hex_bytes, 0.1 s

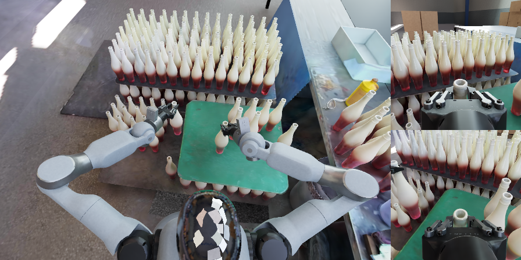R 159 894 646, -25 61 75, 95 0 31, 27. L -92 886 770, 41 34 85, 90 -1 -43, 28. Camera 1473, 1 83 56, 100 -2 0

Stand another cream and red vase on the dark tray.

81D7A78338147FD7D8FFF7E97C17D882C7EF7F7FFF
